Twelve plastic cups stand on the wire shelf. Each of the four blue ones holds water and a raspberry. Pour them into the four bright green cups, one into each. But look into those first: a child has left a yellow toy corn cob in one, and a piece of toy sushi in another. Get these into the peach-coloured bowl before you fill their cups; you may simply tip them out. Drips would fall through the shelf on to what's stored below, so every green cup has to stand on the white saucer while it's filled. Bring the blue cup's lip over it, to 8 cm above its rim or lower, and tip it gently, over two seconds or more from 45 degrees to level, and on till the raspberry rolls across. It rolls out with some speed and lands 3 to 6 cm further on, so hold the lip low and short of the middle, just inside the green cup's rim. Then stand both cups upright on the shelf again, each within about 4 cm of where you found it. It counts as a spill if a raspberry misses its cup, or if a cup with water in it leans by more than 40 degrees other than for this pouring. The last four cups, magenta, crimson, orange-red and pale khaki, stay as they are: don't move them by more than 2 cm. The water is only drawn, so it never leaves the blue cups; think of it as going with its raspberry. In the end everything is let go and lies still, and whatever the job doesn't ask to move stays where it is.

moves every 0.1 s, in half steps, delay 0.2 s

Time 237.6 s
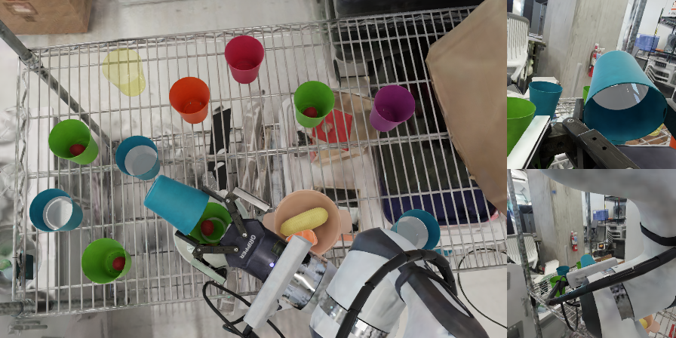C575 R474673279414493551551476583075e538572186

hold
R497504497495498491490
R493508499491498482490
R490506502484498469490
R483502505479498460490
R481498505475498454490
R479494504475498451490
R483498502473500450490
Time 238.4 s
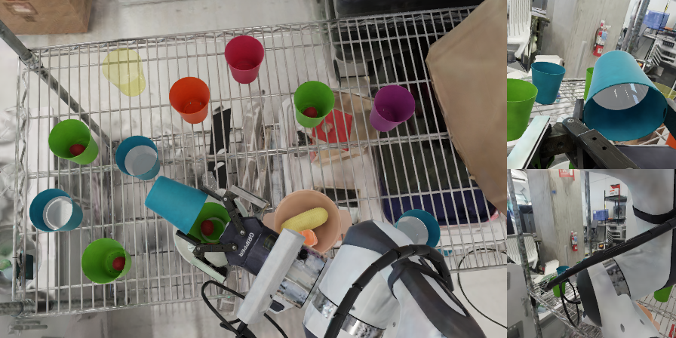C575 R474676279414509550547474584075e535567185

R488502498472500452490
R493504497472502452490
R494502498472502452490
R494500498475502451490
R493498499478500451490
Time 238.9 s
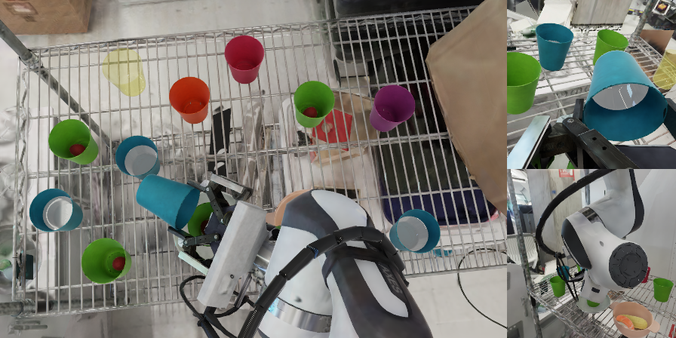C575 R470677281423544546537473589075e522554180

R494494501479500452490
R496494502481500451490
R500482503482496452490
R503470505485494455490
R540454511490488461490
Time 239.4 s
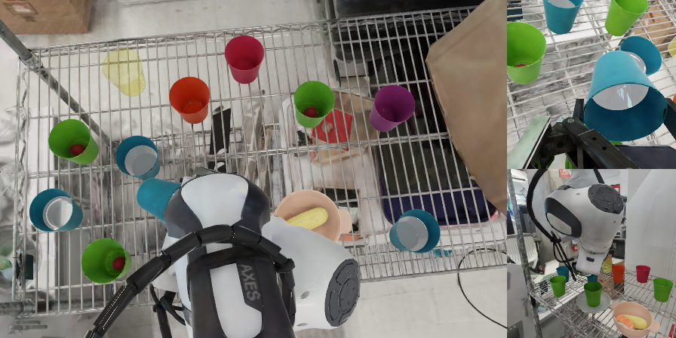C575 R470676281444575536525474593075e509547175

R575442515495482468490
R601454515497480475490
R608468513496480479490
R598484510495480483490
R586496511494480485490
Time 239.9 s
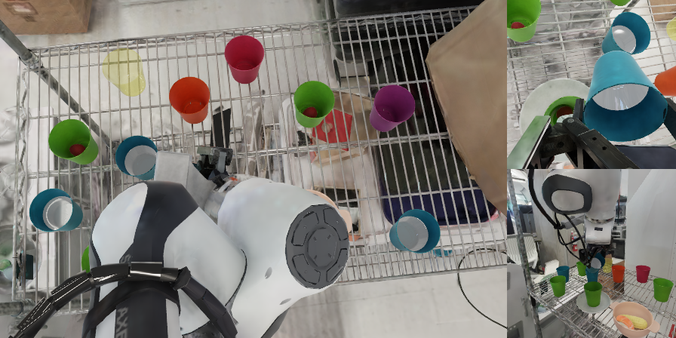C575 R480667284460586531510470595075e503543171

R580500516494478485490
R577502519494478485490
R582506523497476485490
R585510525497474485490
R587516526497474485490
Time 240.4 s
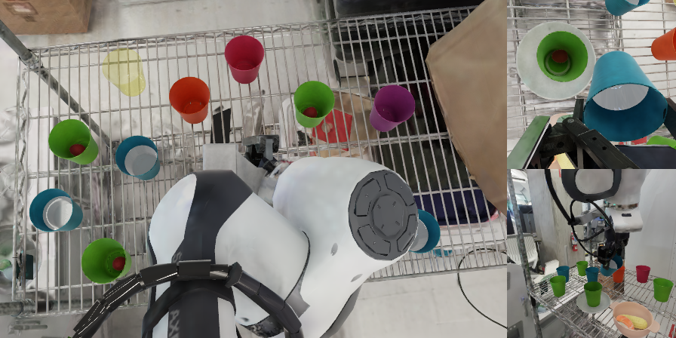C575 R500664286469591527494470595075e507542171

R588520528495474483490
R590522532495474483490
R587522532495474483490
R587520532495474483490
R590520532497474482490
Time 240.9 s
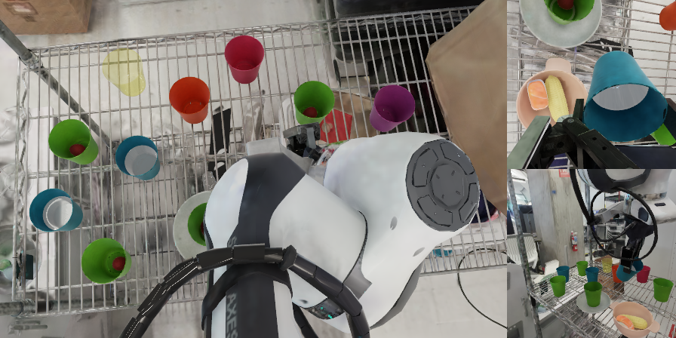C575 R518663289477594524479471593075e510544172

R589520531497474482490
R590520532495472481490
R591522530495472481490
R590522532494474482490
R593522532494474482490
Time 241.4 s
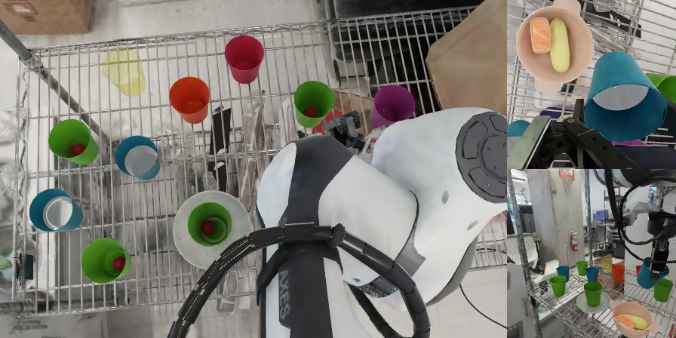C575 R533663292486596523465473590075e513547175

R594522533495474481490
R593522532495474481490
R593524532495472481490
R594526530495472481490
R591528530494474482490
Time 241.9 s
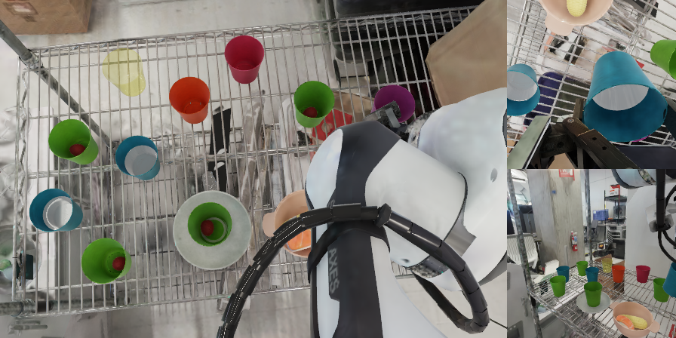C575 R553663296496597523449479584075e517552179

R591536530492474481490
R593544532494472479490
R589548531494474479490e537572537
R584564530495472481490
R579574533496474479490
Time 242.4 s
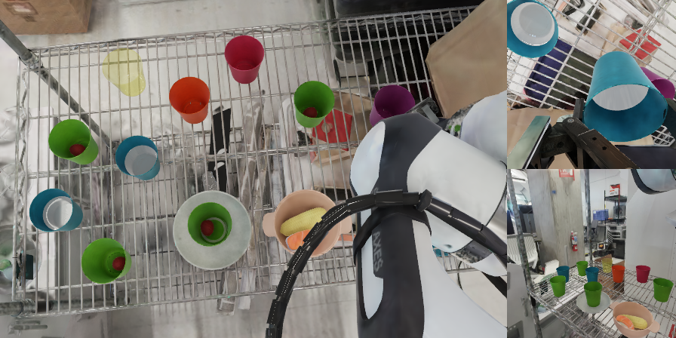C575 R570666299505597522437486576075e522558183

R568578534499474482490
R547568531499480486490
R529568528499482489490
R517562527499482489490
R511560524500482490490
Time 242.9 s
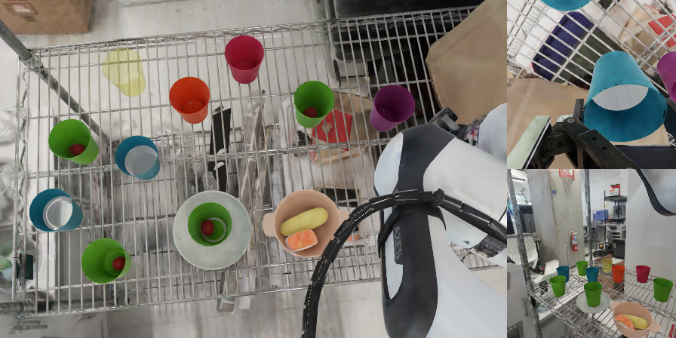C575 R582674300513597522428493570075e526566187

R509556520499484492490
R509552518499486492490
R507546516498488493490
R507542516499488494490
R506542515499488494490
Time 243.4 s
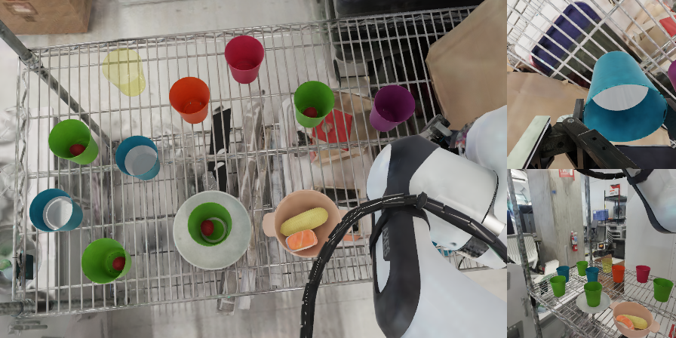C575 R584681302517596524424497565075e527571189

R506542515499490494490
R506540512498490496490
R504534514498492496490
R503528513497492497490
R503524513497492497490
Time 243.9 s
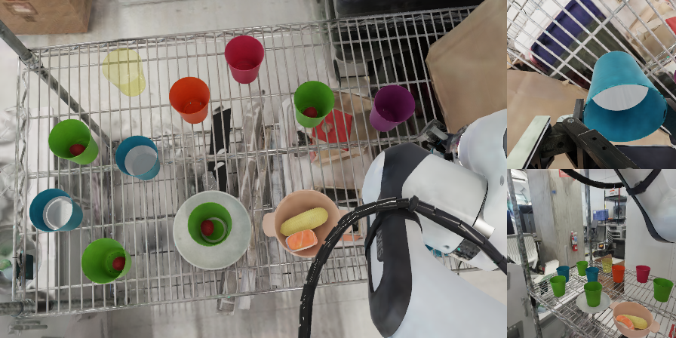C575 R585684302519595525422499563075e527573190

R503522513497492497490
R501524511498494499490
R502522510
R502518507
R501508506
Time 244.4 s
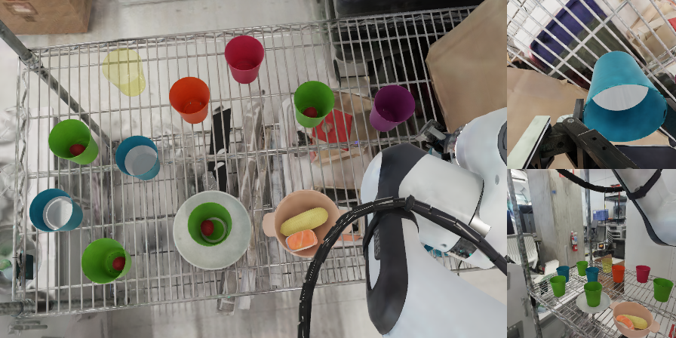C575 R585686303519595525421500561075e527575191

hold
R497496500
R497494497
R497496495
R495498493
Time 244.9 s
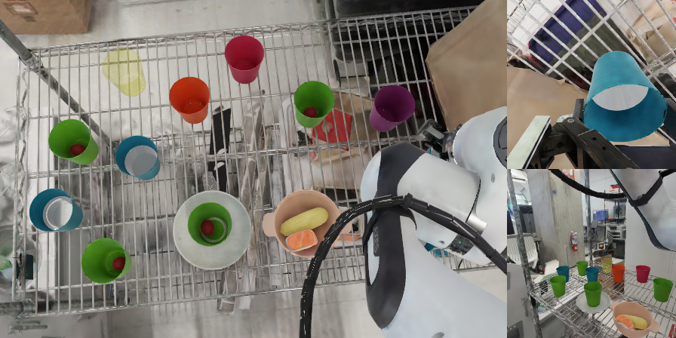C575 R586688305519595525420500560075e528577191

R495498493
R497498495
R497496495
R498496496
R498496496
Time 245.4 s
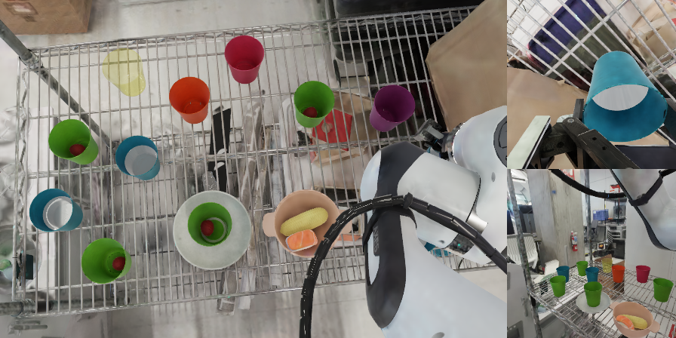C575 R585688304519595525420500560075e528578191

R498516496
R498536496
R498546496
R500552497
R502544501
R505534507
R507520511
R509514515
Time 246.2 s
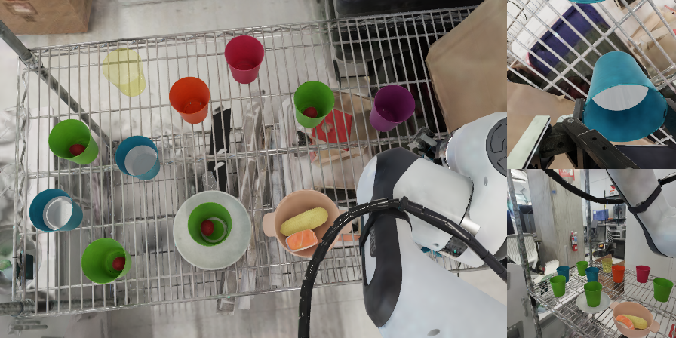C575 R584693302518596522420500560075e528579192

R507510516
R507510516
R507510516505500497514
R507510516505500497514
R507510513504500498514
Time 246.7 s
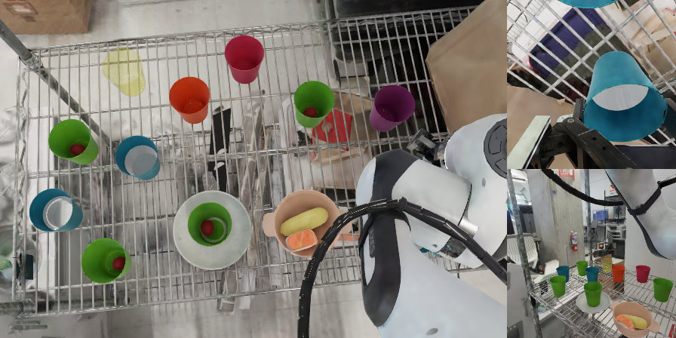C575 R584694302518596522420501560075e528580192

R507510511503500497507
R503510505
R503508503
R500504500
hold
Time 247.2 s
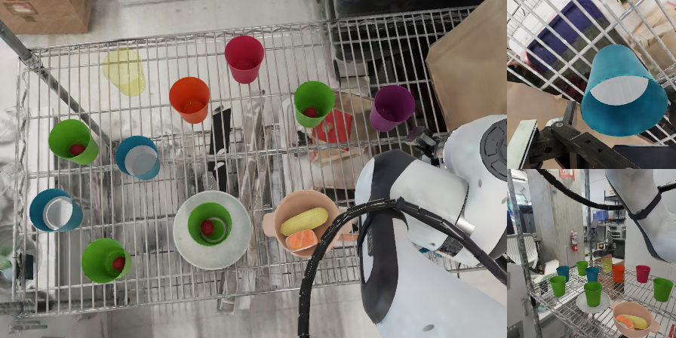C575 R585696304519595524420500560089e528582192

R501496498
R501496498
R501496496
R499468494
R498440496499498502500
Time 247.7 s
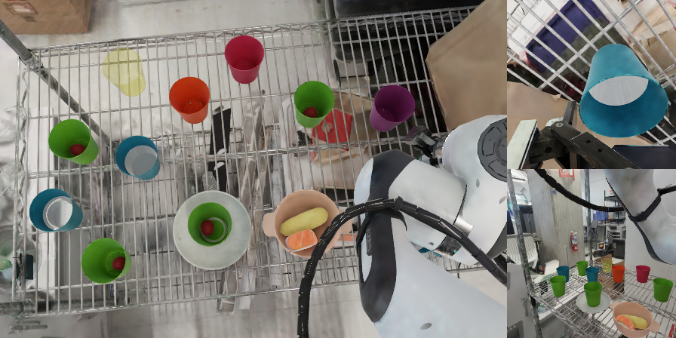C575 R585696305519595525420501560089e528582192

R473422489497492503500
R448414478495484503500
R421430461492480504500
R399450447489476504500
R385468438489474504500
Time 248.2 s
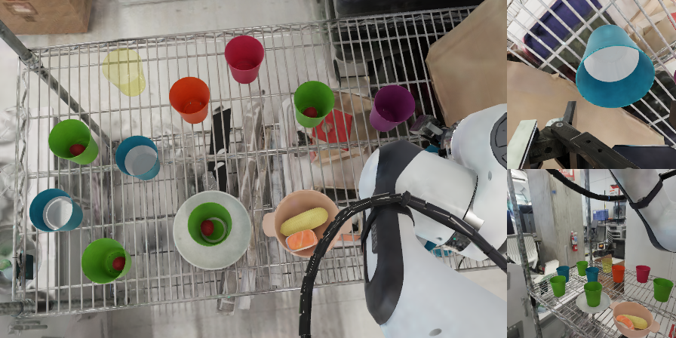C575 R583685307519594528418500557089e527577191

R384478434489474504500
R386482434490472502500
R391484435492472501500
R392486436492472501500
R392486436493472499500
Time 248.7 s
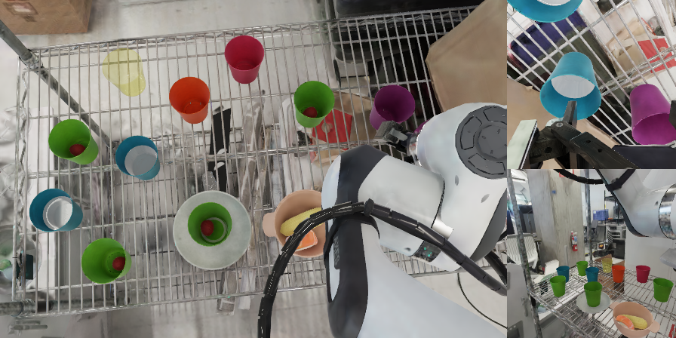C575 R567682303514596526412500548089e521567188

R393486439493472499500
R393486439494472501500
R394486440494472501500
R395486438494472501500
R398486438496472499500
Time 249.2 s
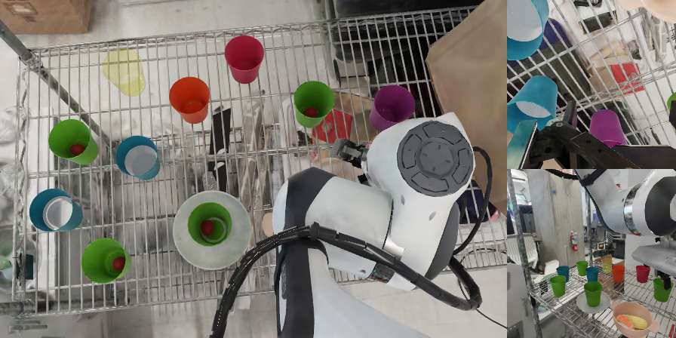C575 R547682297509596525406500534089e515559185

R397486440496472499500
R397486440496472499500
R399486441496472499500
R399484441496472499500
R401484441496472499500
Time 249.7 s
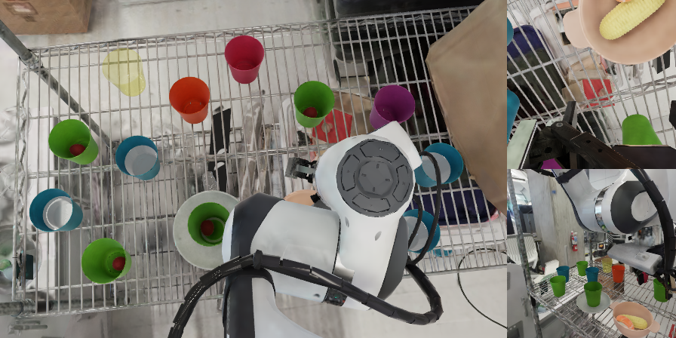C575 R529682292506597524402500521089e510554181

R401484441496472499500
R403486442496472499500
R403486442496472499500
R404486443496472499500
R404486443496470499500
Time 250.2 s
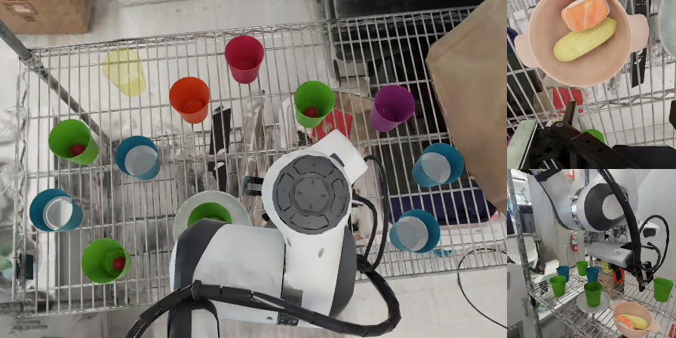C575 R514682287502597522400500510089e506551179

R406486444497470497500
R410486445497472497500
R421486449497476497500
R434486454497478497500
R457486460498482499500
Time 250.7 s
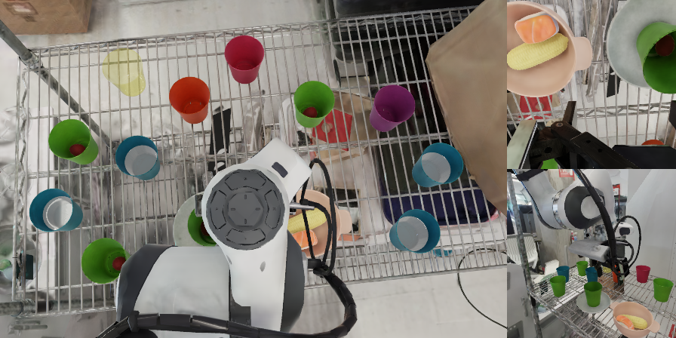C575 R495682281499598520400500495089e501548176

R468486464498484499500
R473486463498486499500
R472486465498486499500
R472486465497486497500
R474486466497486497500
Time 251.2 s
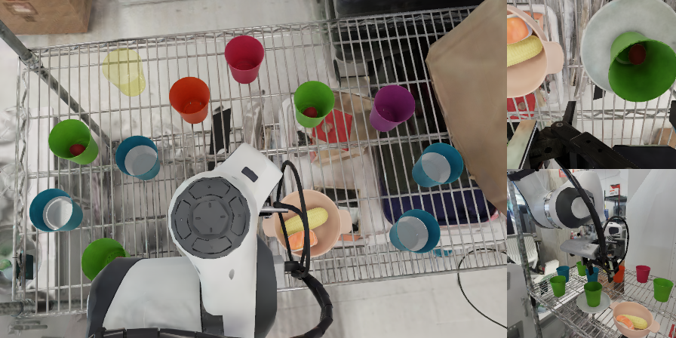C575 R488682279497598520401499490089e499548175

R476488465497488497500
R476488465497488497500
R478488464497488497500
R484488466497488497500
R488486467497490497500
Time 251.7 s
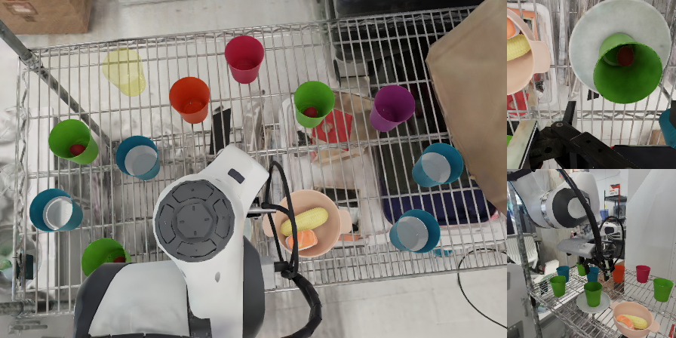C575 R484682279496598519401499487089e499547175

R494486469497490497500
R497486469498492496500
R497486469497492497500
R497488469497492497500
R496488473498494499500
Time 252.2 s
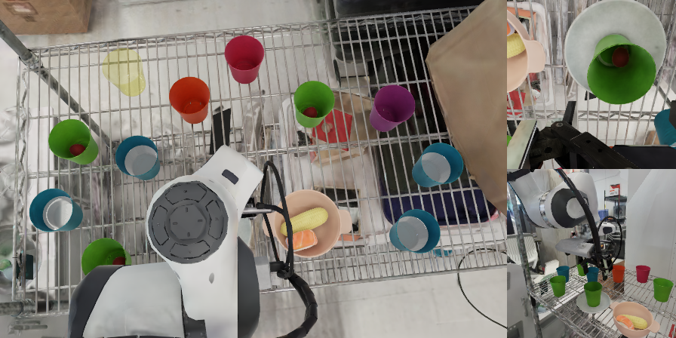C575 R483682278496598519401499485089e498547174

R496490479
R500494487
R501498496
hold
R501504506
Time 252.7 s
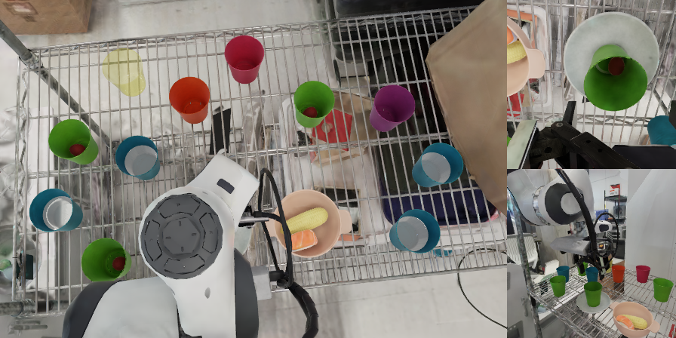C575 R482680274496598518402500482089e499545172

R501504506
R501504506
R501504506
R501504506
R501504506
R501504506
R501504506
R501532506
R501558506
R499580507
R498590512
R496572515
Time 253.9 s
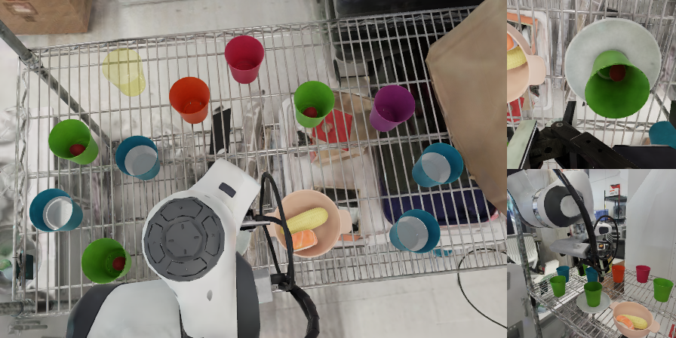C575 R483683273497598517402500482089e499546173

R495550519
R495524519
R493506518
R495498516
R494496513
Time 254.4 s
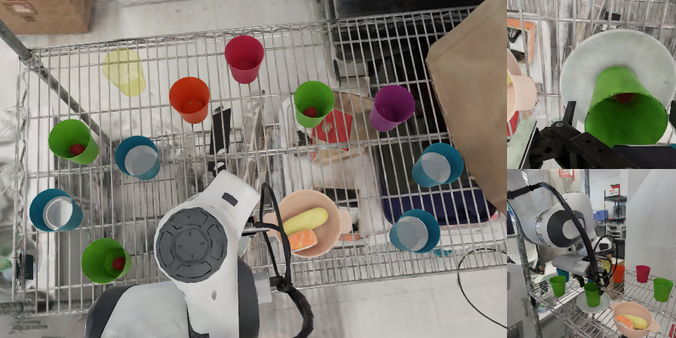C575 R483695272497599517402500482089e498552179

R496496512
R494498511
R495498509502500501460
R498500506502500501460
R499502504502500501460
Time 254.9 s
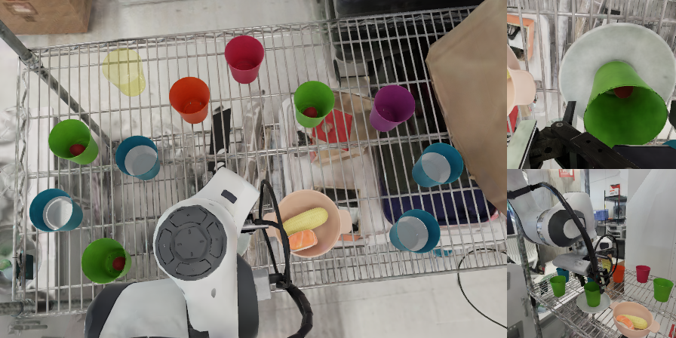C575 R483694274497598518402500482086e498552179

R499504502500500500460
R500504500500500500460
R500504500500500500460
R498504499500500500460
hold
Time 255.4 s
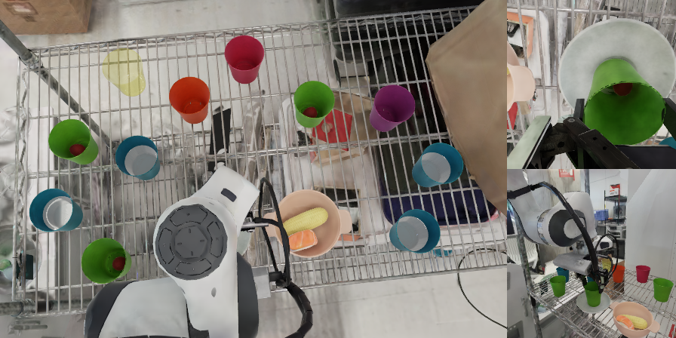C575 R483694274497598518402500482074e498552179

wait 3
R502484501
R502464504
R510450526500504500490
R519438544
R529440560498506499490
R539448570496508499490
R542462575494508498490
